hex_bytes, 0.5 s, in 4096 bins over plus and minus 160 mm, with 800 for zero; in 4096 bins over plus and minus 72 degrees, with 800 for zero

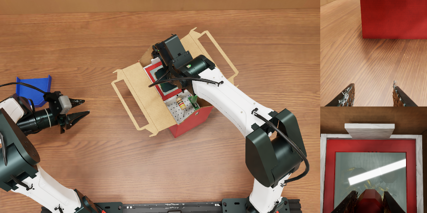R 22 781 380, -23 89 40, 87 0 49, 22. L -244 812 283, 84 35 42, 45 -1 -89, 40. Camera 910, 0 94 33, 100 0 0

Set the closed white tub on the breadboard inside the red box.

84980B83D7F97A37E9FFD80080080080080080094E
